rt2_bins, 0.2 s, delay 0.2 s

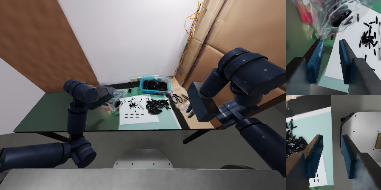R 379 -242 266, -1 -1 -100, -100 0 1, 24. L 515 250 149, 34 -12 -93, 45 -85 27, 20. Base. Head 0 51. Camera 154 1 703, 63 0 -78, 0 -100 0

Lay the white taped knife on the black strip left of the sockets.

0 128 128 128 128 128 128 187 128 128 128 128 128 128 199 136 130 128 128 128
